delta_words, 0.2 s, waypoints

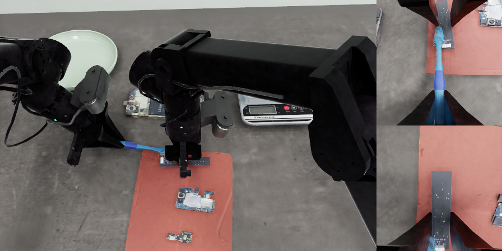R -10 597 407, 1 100 -2, 2 -2 -100, 19. L -129 566 422, 65 76 -2, -6 3 -100, 10. Camera 612, 0 78 63, 100 0 0

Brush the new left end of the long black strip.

R right 0 close 4 L down 2 near 6 tipaway 0 close 10
